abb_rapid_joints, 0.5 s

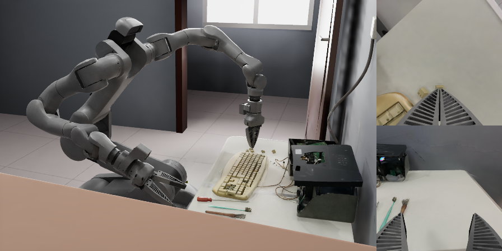R joints -115 3 31 -154 19 -26 18, 344 -358 134, 91 0 -43, 0 -100 0, 119. L joints -62 61 138 -93 104 -58 22, 456 404 31, 0 -1 -100, 61 80 -1, 0. Base. Camera 792 -1494 831, -32 88 -34, 94 34 0
T_ROB_R: MoveAbsJ [-115.1,3.5,31.5,-154.0,19.1,-26.0,18.3], vmax, fine, tool0;
T_ROB_R: g_MoveTo 119.1;
T_ROB_L: MoveAbsJ [-62.0,60.7,138.3,-92.7,104.0,-58.4,21.6], vmax, fine, tool0;
T_ROB_L: g_MoveTo 0.0;
Set_base [0.0,0.0,0.0];

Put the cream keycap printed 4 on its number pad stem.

T_ROB_L: MoveAbsJ [-61.7,61.6,138.5,-94.0,103.9,-58.5,20.0], vmax, fine, tool0;
T_ROB_L: g_MoveTo 22.7;
Set_base [-0.3,0.3,0.0];
